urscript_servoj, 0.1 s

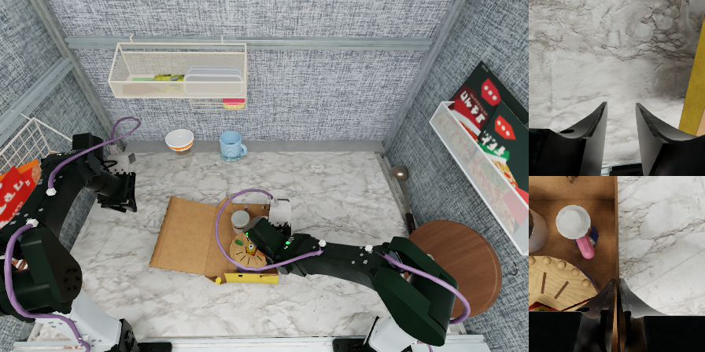R joints 52 96 53 -12 41 40, 302 -74 71, 78 -7 -62, -6 -100 5, 4. L joints 13 99 88 -60 10 13, 358 367 161, 36 -11 -93, -5 -99 10, 29. Camera -76 -17 806, 65 -2 -76, -2 -100 1
servoj([0.9093, 1.6727, 0.9201, -0.2166, 0.7174, 0.7033]) # right
rq_move(244) # right
servoj([0.2194, 1.7295, 1.5365, -1.0416, 0.1826, 0.2253]) # left
rq_move(168) # left

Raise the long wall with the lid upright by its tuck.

rq_move(255) # right
servoj([0.2946, 1.8401, 1.5808, -1.1231, 0.4147, 0.2852]) # left
rq_move(165) # left
